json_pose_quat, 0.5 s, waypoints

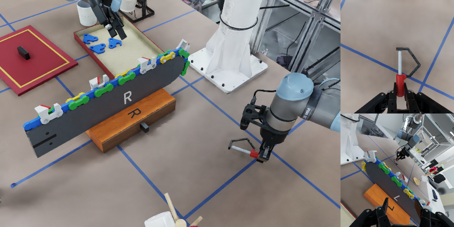R 433 -145 250, 7 84 -53, 72 33 61, 71. L 298 412 65, -1 0 -100, -91 -42 1, 20. Camera 936 621 904, -47 -46 -75, -75 66 7
{"right": {"position": [0.433, -0.145, 0.250], "rotation": [0.163, -0.358, -0.798, -0.456], "gripper": 0.071}, "left": {"position": [0.298, 0.412, 0.065], "rotation": [0.002, 0.843, -0.537, -0.002], "gripper": 0.020}}

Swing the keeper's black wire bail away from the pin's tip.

{"right": {"position": [0.355, -0.208, 0.336], "rotation": [-0.056, -0.049, -0.866, -0.495]}, "left": {"gripper": 0.000}}
